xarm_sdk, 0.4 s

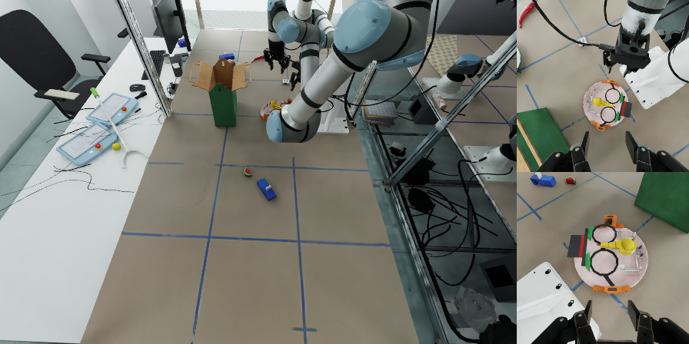R 180 -96 123, 28 29 -91, 70 -71 -1, 61. L 315 15 334, -10 -14 -99, -85 52 1, 61. Camera 388 1115 996, 1 -56 -83, -100 -3 1
right.set_servo_cartesian([179.7, -96.2, 122.6, -179.6, -24.0, 44.4])
right.set_gripper_position(591)
left.set_servo_cartesian([315.2, 15.1, 333.7, 179.3, -9.6, -121.5])
left.set_gripper_position(591)

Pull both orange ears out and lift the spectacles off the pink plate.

right.set_servo_cartesian([179.7, -96.1, 122.8, -179.6, -24.0, 44.5])
right.set_gripper_position(588)
left.set_servo_cartesian([346.3, 33.4, 233.7, 179.3, -10.8, -128.4])
left.set_gripper_position(593)
